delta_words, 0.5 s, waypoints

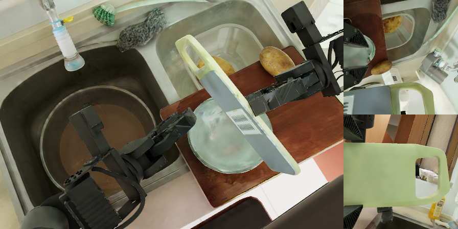R 103 584 188, -89 -2 -46, -15 95 26, 104. L 22 660 206, 58 43 69, 61 -79 -2, 35. Camera 1015, 0 95 31, 100 0 0

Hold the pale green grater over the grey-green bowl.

R right 0 close 41 L left 13 up 62 away 57 tipaway 20 ccw 2 tipright 26 open 1
